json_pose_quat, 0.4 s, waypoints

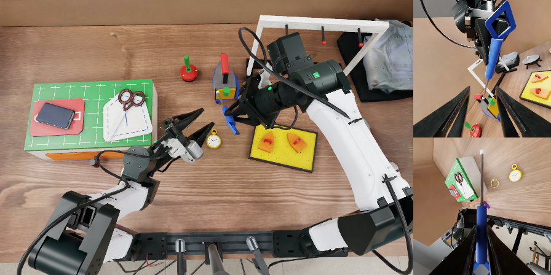R 291 -26 273, 1 70 -71, -42 -64 -64, 16. L 294 36 244, 57 -80 18, -56 -54 -63, 42. Camera 25 35 903, 32 0 -95, -2 -100 0
{"right": {"position": [0.291, -0.026, 0.273], "rotation": [0.371, -0.903, 0.202, 0.078], "gripper": 0.016}, "left": {"position": [0.294, 0.036, 0.244], "rotation": [0.099, 0.436, -0.470, 0.761], "gripper": 0.042}}

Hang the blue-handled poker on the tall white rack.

{"right": {"position": [0.301, -0.006, 0.283], "rotation": [0.388, -0.890, 0.219, 0.092], "gripper": 0.000}, "left": {"position": [0.293, 0.045, 0.246], "rotation": [0.057, 0.434, -0.447, 0.780]}}
